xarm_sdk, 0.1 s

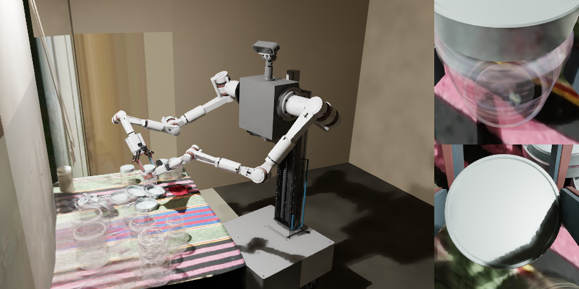R 623 -273 98, -19 53 -82, 94 33 0, 72. L 620 -264 58, 24 -82 -52, -96 -29 1, 76. Base. Camera 1388 1449 905, -54 -77 -34, -82 57 0
right.set_servo_cartesian([623.0, -273.0, 97.5, 179.7, -34.5, 109.7])
right.set_gripper_position(786)
left.set_servo_cartesian([620.0, -263.6, 58.2, 179.3, -58.4, -72.6])
left.set_gripper_position(822)
base.move(0.0, 0.0, 0.0)

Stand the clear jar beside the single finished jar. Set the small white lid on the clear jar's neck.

right.set_servo_cartesian([623.1, -272.9, 97.7, 179.7, -34.6, 109.7])
right.set_gripper_position(656)
left.set_servo_cartesian([620.0, -263.6, 58.2, 179.3, -58.5, -72.6])
left.set_gripper_position(709)
